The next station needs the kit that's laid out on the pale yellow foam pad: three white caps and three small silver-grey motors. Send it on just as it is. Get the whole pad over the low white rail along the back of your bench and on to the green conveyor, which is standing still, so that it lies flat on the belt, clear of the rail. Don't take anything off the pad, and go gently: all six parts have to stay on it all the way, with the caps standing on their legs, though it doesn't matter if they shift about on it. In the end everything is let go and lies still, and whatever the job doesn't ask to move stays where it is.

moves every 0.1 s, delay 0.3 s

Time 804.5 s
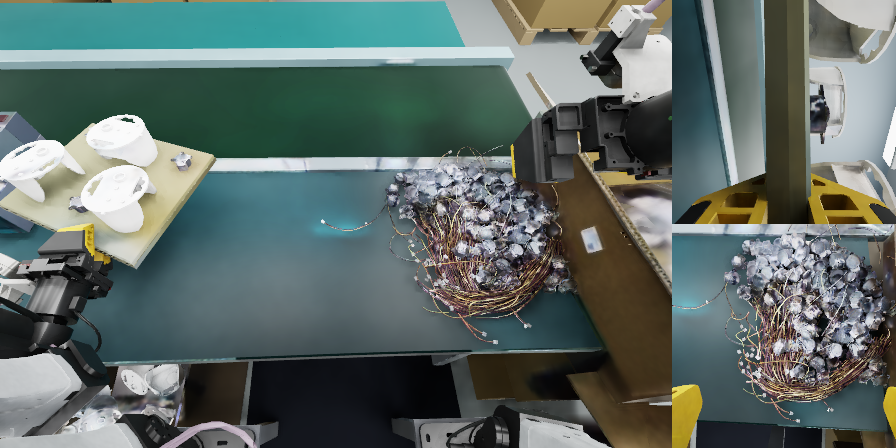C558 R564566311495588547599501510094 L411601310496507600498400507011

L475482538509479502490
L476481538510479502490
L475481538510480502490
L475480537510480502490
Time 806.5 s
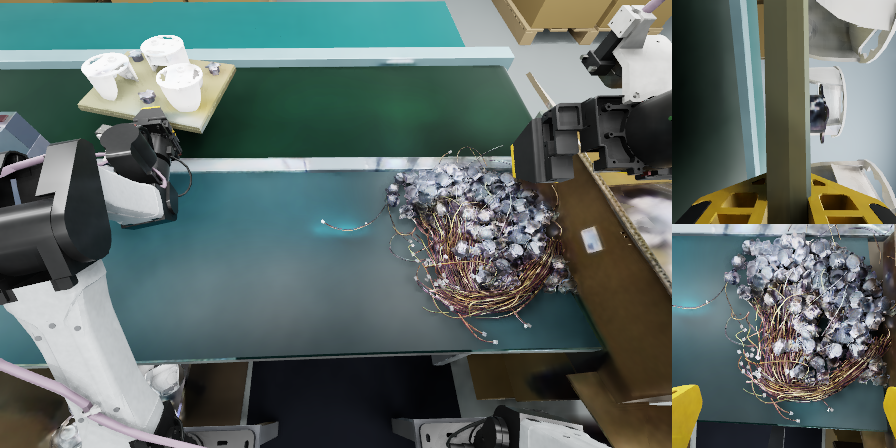C558 R564566311495588547599501510094 L410607384480503598501400503011

L479478534509482502490
L480476525509483502490
L481482520507483501490
L481486518505483501490
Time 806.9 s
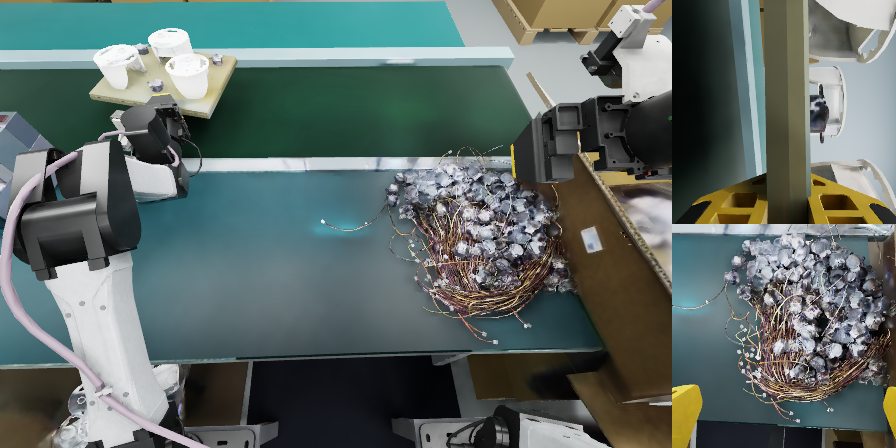C558 R564566311495588547599501510094 L409610399476504597502400504011

L480490514504484501490
L481490508503485501490
L481481502504485501490
L481476500505485501490
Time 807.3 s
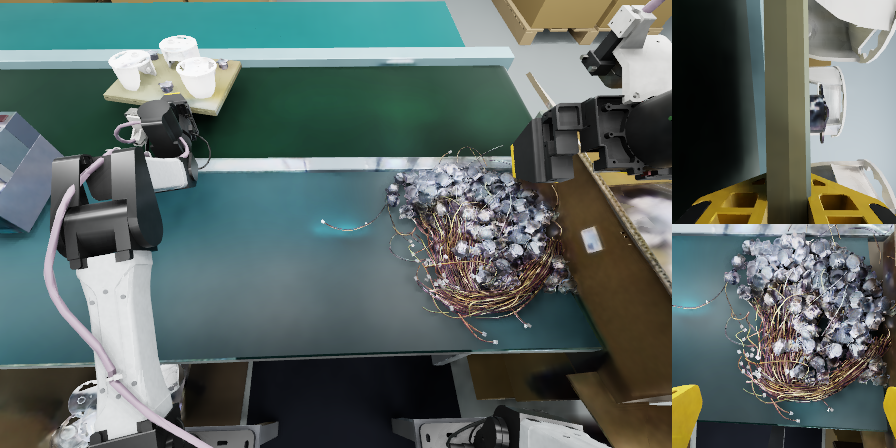C558 R564566311495588547599501510094 L409617407475508596501400508011

L481470500506485502490
L481471500505485501490
L481476499504486501490
L482479498503486501490
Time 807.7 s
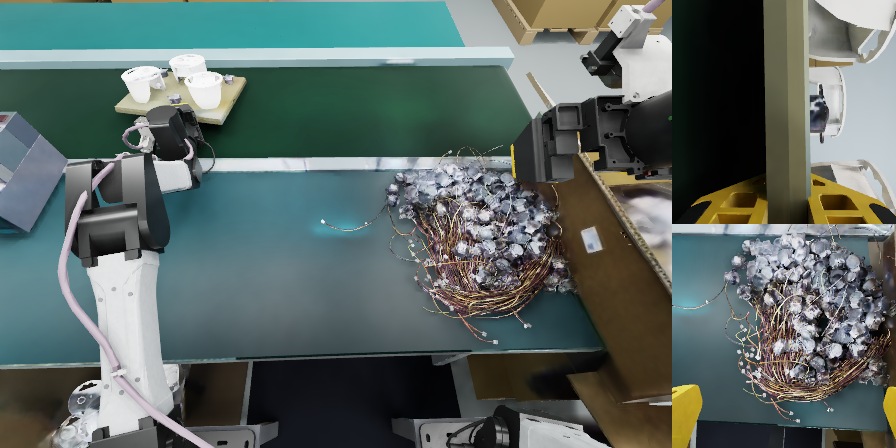C558 R564566311495588547599501510094 L409626409475517595500401517011

L482483497502486500490
L482484497502486500490
L482487496501487499490
L482491496499487499490
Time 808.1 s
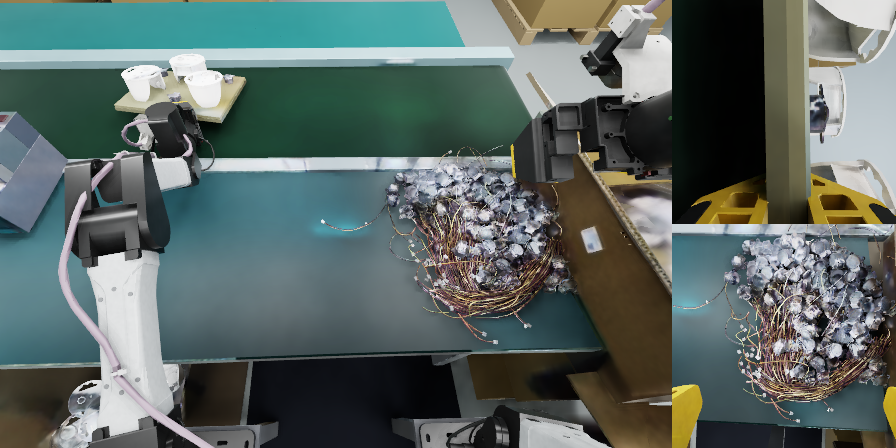C558 R564566311495588547599501510094 L408625410474518595500402519011

L483492495499487499490
L482492495500487499490
L482492494500487500490
L482491494500487500490
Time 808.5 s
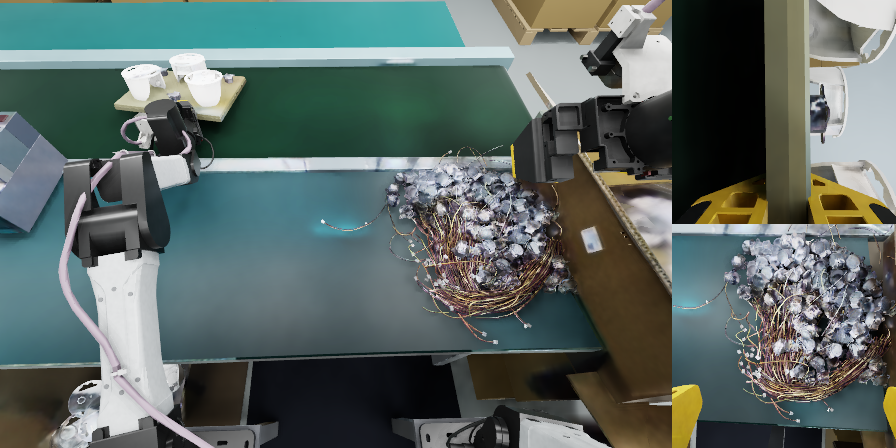C558 R564566311495588547599501510094 L408625410474520595500402520011

L482491494501487500490
L482491494501487500490
L483491494501487500490
L483491494501487500490
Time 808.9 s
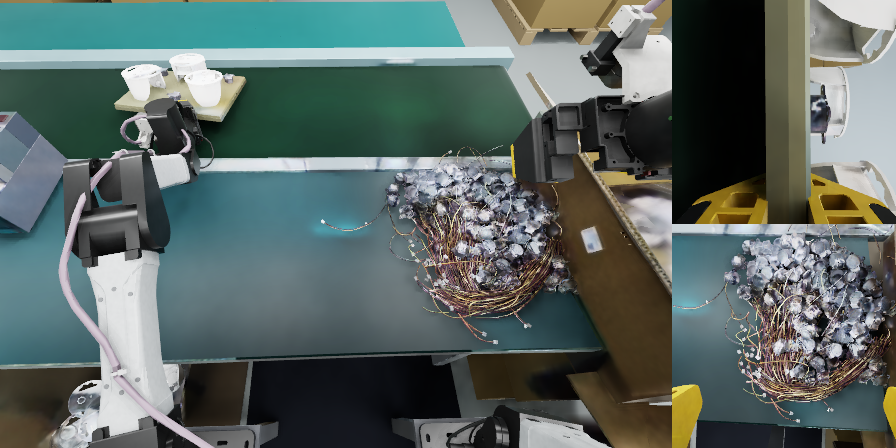C558 R564566311495588547599501510094 L408626410474521594500402521011

L483491494501488500490
L483491494501488500490
L483491494501489500490
L484492494501490500490
L484493495501491501490
L484494495501492501490
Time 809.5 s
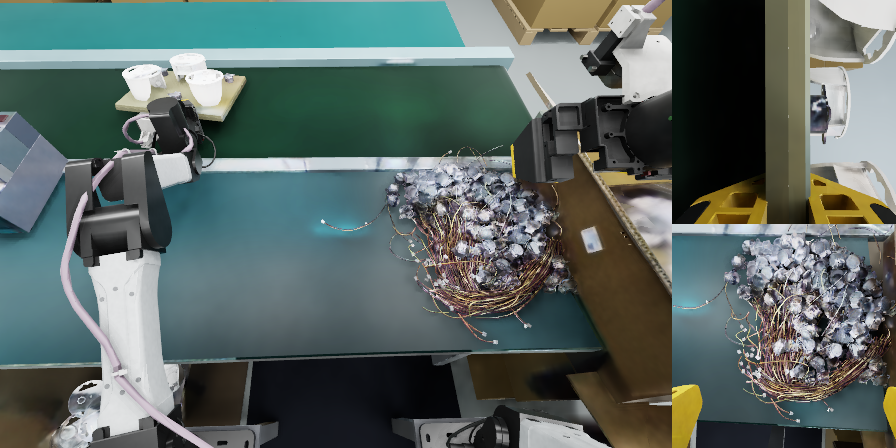C558 R564566311495588547599501510094 L409625410473521594499402522011

L484495495501492501490
L484495495501493501490
L485496495501494502490
L488496496501496502490
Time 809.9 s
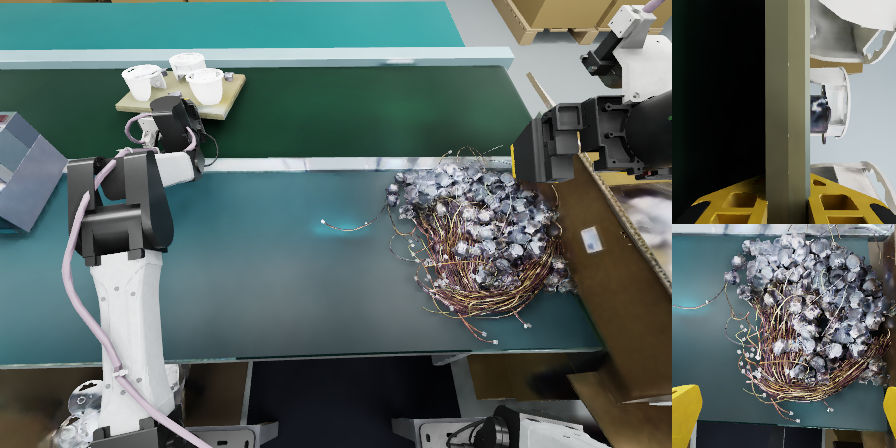C558 R564566311495588547599501510094 L409625410471521593498402522011

L492496498
L495496499
L499496500
L503496502
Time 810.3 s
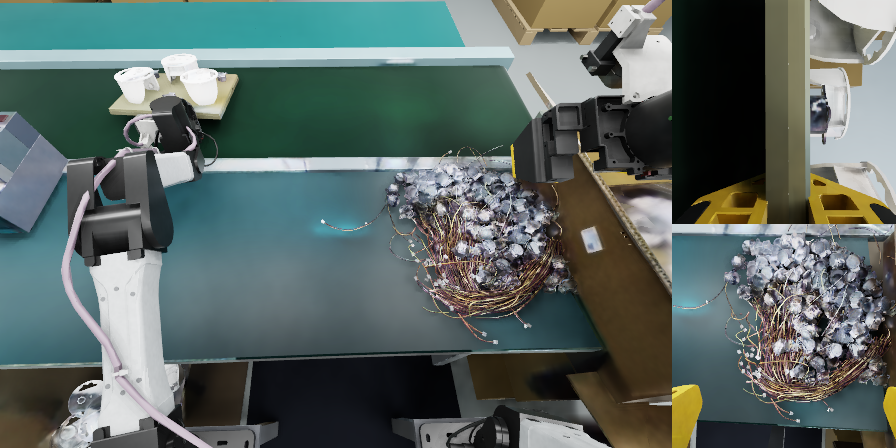C558 R564566311495588547599501510094 L406625409465521591497402522011

L506495503501503500490
L506496503501503500490
L507495503501503500490
L507496503501503500490
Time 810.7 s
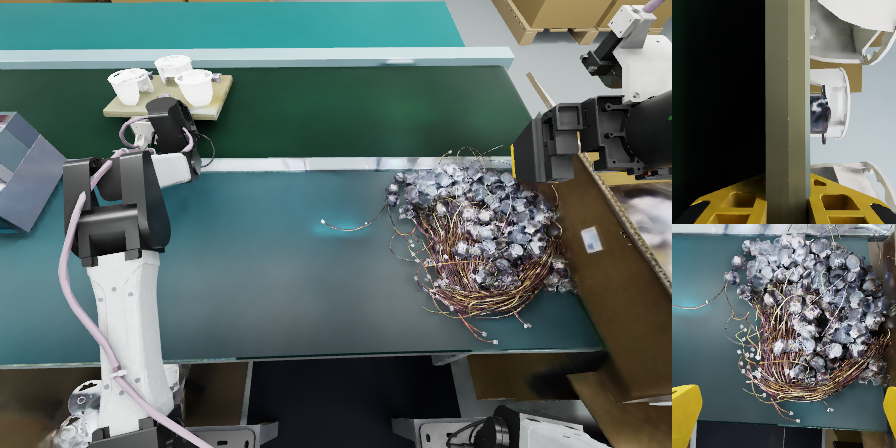C558 R564566311495588547599501510094 L404625409463521590497402522012

L506496503501503500490
L506496503501503500490
L506496503501503500490
L506497502496503497539
L506497502491502494539
L507499502488502492525
L508504503488502491500
L510514501488503490500
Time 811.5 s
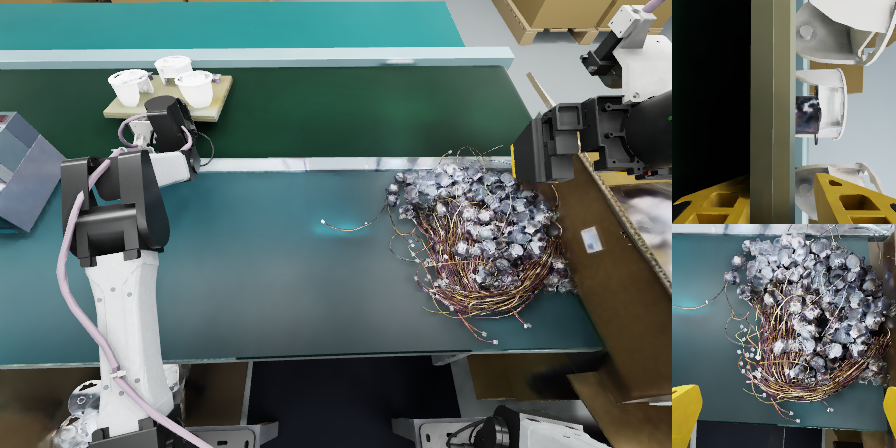C558 R564566311495588547599501510094 L403624408463524590495403524037

L513521500487503490500
L514525498487503490500
L515525498488503490500
L517522496489504491500
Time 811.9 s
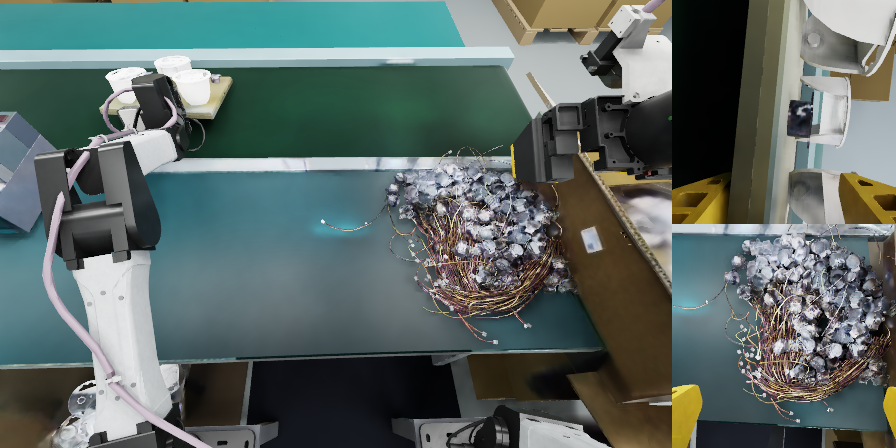C558 R564566311495588547599501510094 L402621407463538585487407536050

L519520495489504492500
L520518493490505492500
L521517492492505493500
L523516490493506494500
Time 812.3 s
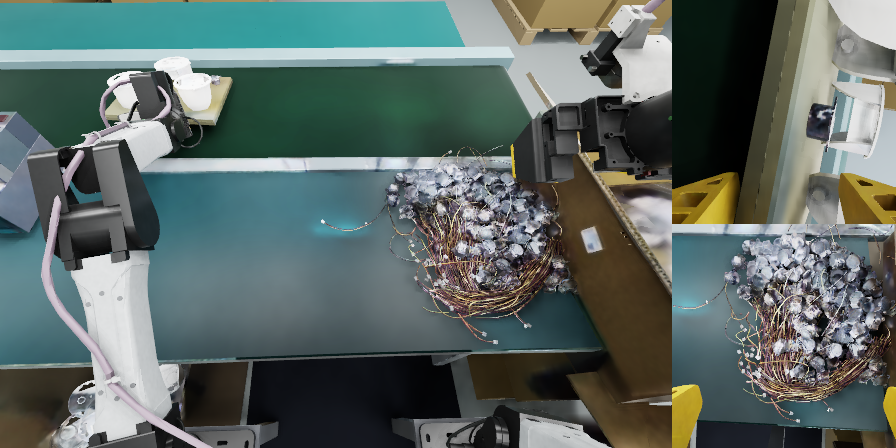C558 R564566311495588547599501510094 L402624405464550579480413545050

L525520485492506494500
L527528481491506494500
L527544477488506494500
L524565480484506494500
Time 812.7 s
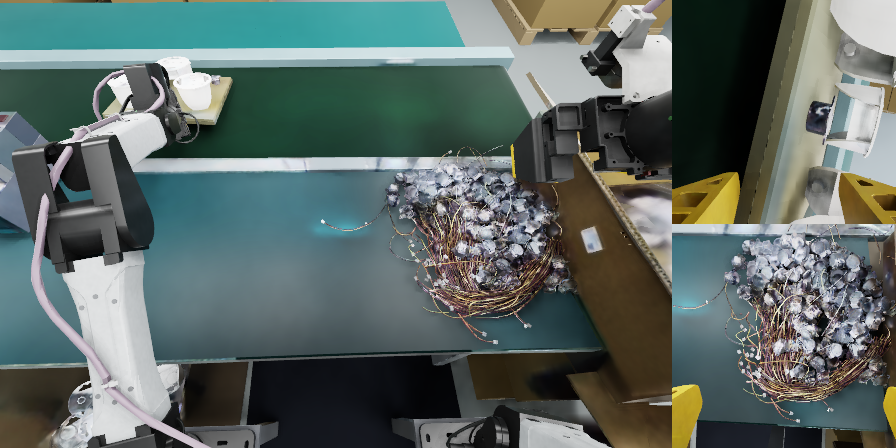C558 R564566311495588547599501510094 L403620402465554577476416548050

L522575485483506494500
L522574489484506494500
L522570490484506494500
L521568491485506495500
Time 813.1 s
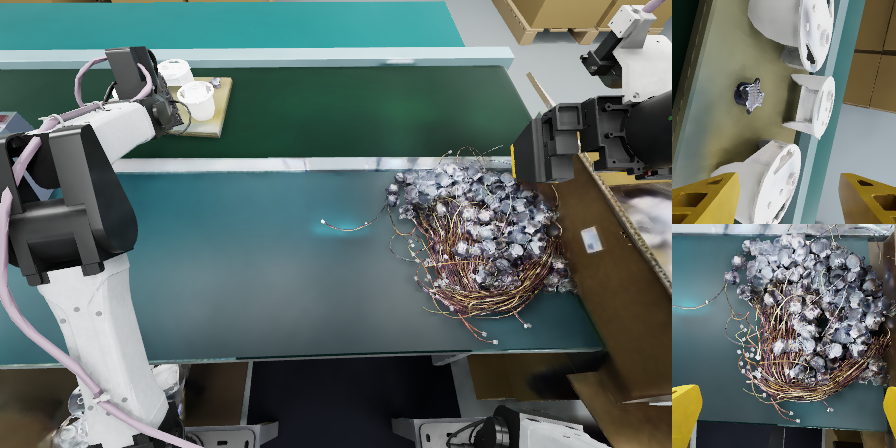C558 R564566311495588547599501510094 L404610398465550579476414544050

L524564485484506495500
L525556479484505495500
L523526477487504495500
L519489478491503496500
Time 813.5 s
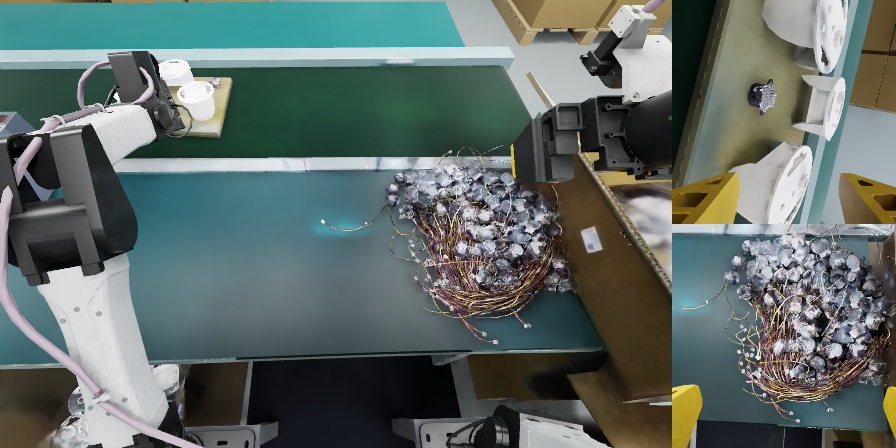C558 R564566311495588547599501510094 L405614397466553578475415547050

L516457481496502498500
L515445482498502499500
L517450480496502498500
L517459480494502498500
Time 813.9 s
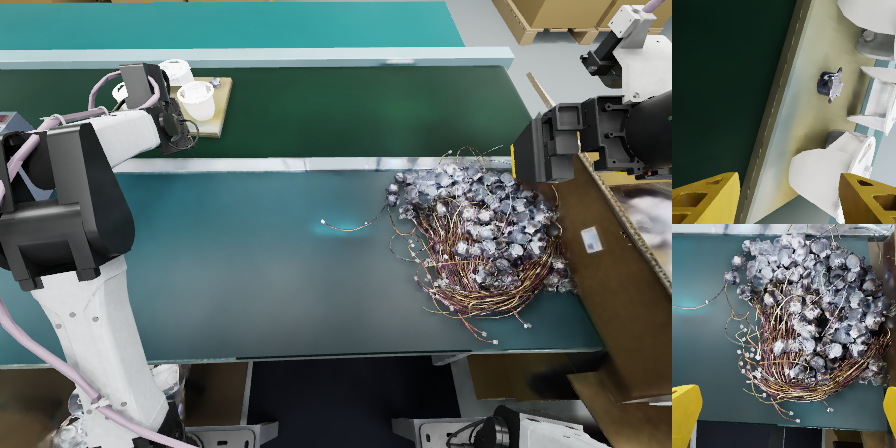C558 R564566311495588547599501510094 L410618389471565571472424558050

L513480491496502498500
L509494501
L507509504497502499500
L507517504495502499500
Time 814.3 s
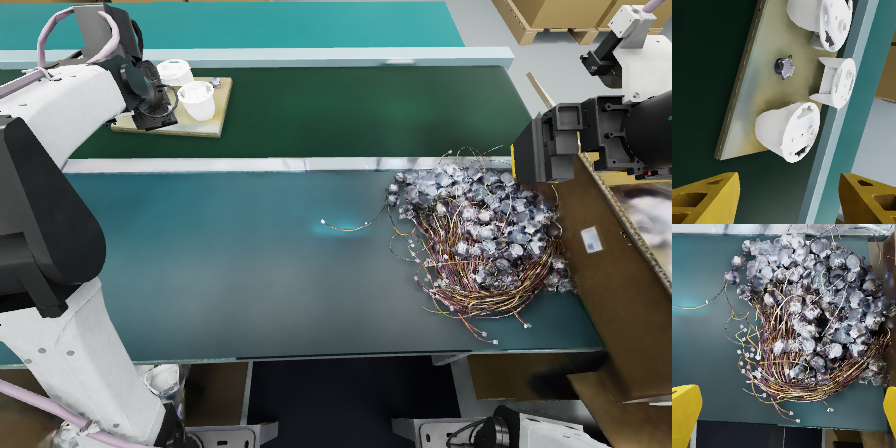C558 R564566311495588547599501510094 L413596381472566570472425560050

L507517504496502499500
L506517505497501499500
L504520504496501499500
L501520503496501499500
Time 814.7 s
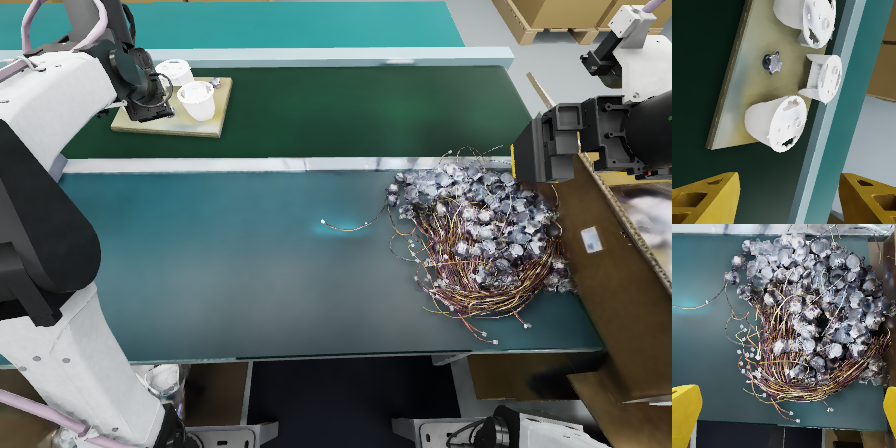C558 R564566311495588547599501510094 L414591381472565571472424559050

L500518501496500499500
L500511500
L499503500
hold
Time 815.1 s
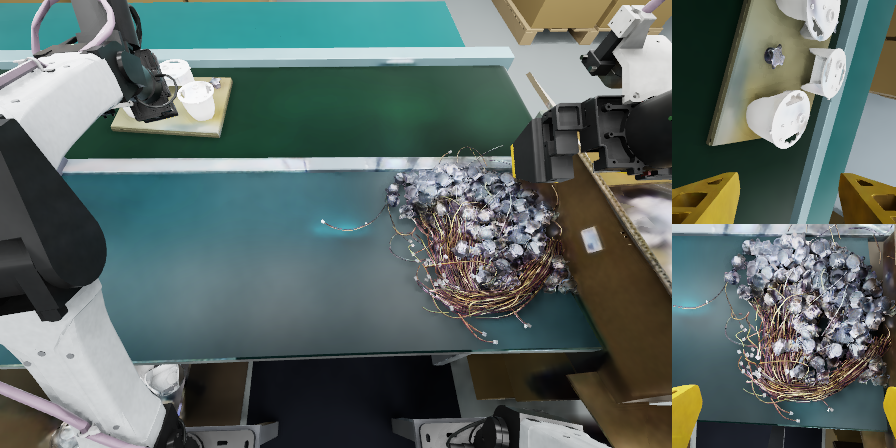C558 R564566311495588547599501510094 L416594382474566570472425560050

hold
hold
hold
hold
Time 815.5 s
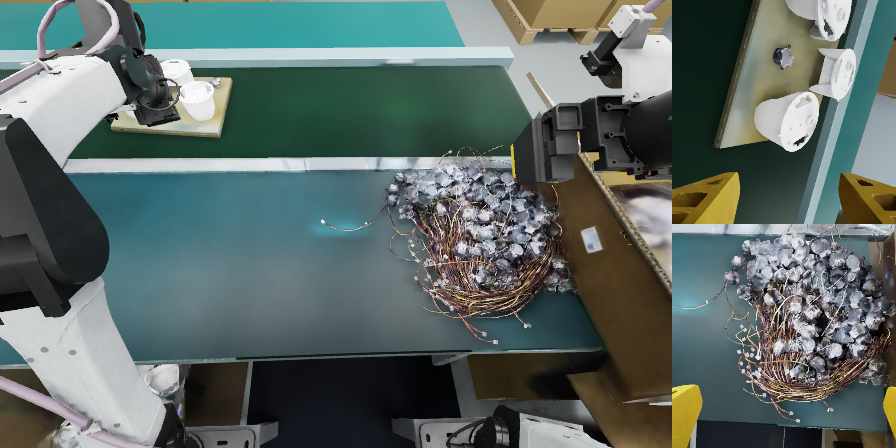C558 R564566311495588547599501510094 L416596382474568569472426562050

hold
hold
hold
hold
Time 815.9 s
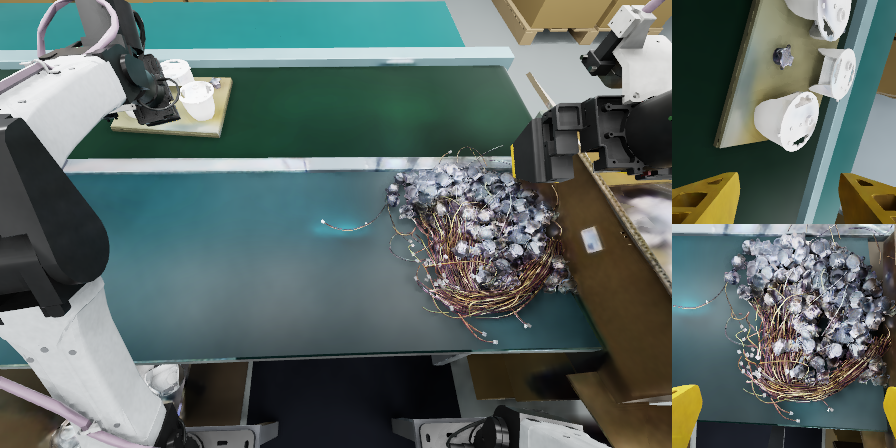C558 R564566311495588547599501510094 L416596382474568569472426562050

hold
hold
hold
hold
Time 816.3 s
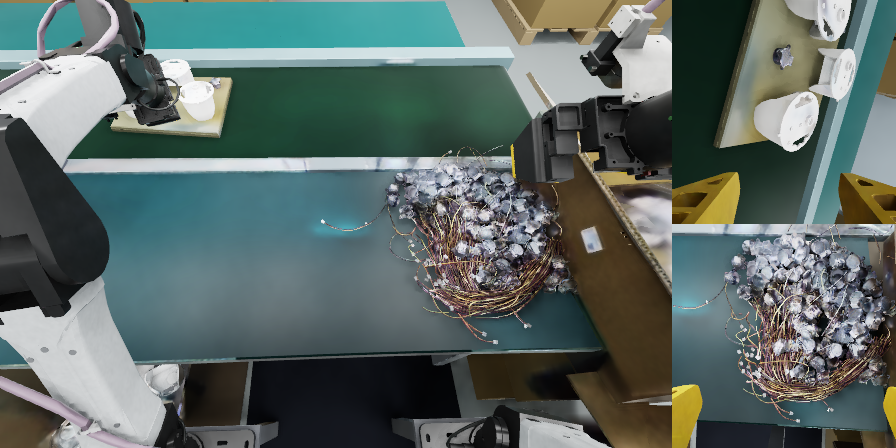C558 R564566311495588547599501510094 L416596382474568569472426562050

hold
hold
hold
hold
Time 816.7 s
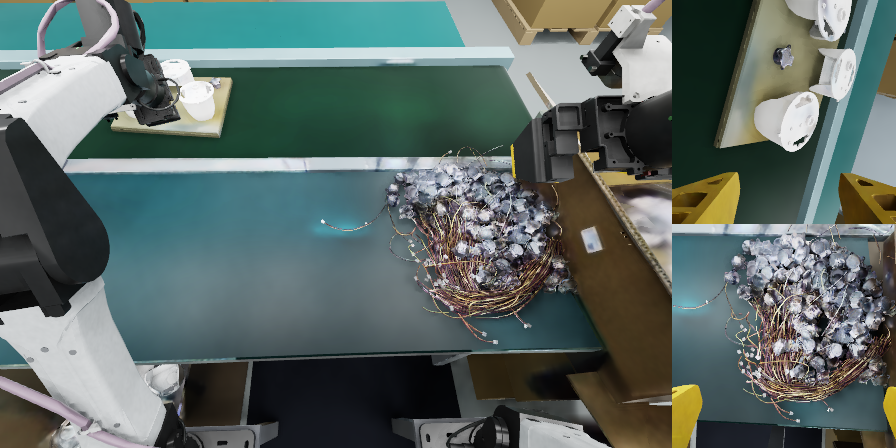C558 R564566311495588547599501510094 L416596382474568569472426562050

done
